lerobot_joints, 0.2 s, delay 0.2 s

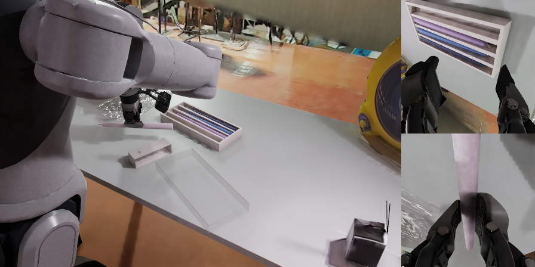R joints -17 -88 -10 -80 133 32 -68, 351 95 63, 18 9 -98, -84 -51 -20, 16. L joints 13 -61 -5 -53 151 -4 65, 506 119 135, -6 -59 -81, 7 81 -59, 61. Camera -254 -623 665, 66 49 -57, 60 -80 0
{"right_j1.pos": -16.6, "right_j2.pos": -88.1, "right_j3.pos": -9.6, "right_j4.pos": -79.9, "right_j5.pos": 133.0, "right_j6.pos": 31.9, "right_j7.pos": -67.8, "right_grip.pos": 13, "left_j1.pos": 12.6, "left_j2.pos": -60.8, "left_j3.pos": -5.1, "left_j4.pos": -53.5, "left_j5.pos": 150.9, "left_j6.pos": -4.4, "left_j7.pos": 65.1, "left_grip.pos": 51}

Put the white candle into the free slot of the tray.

{"right_j1.pos": -16.8, "right_j2.pos": -82.4, "right_j3.pos": -8.3, "right_j4.pos": -81.6, "right_j5.pos": 130.8, "right_j6.pos": 24.6, "right_j7.pos": -68.5, "right_grip.pos": 0, "left_j1.pos": 12.6, "left_j2.pos": -60.8, "left_j3.pos": -5.1, "left_j4.pos": -53.5, "left_j5.pos": 150.9, "left_j6.pos": -4.4, "left_j7.pos": 65.1, "left_grip.pos": 50}
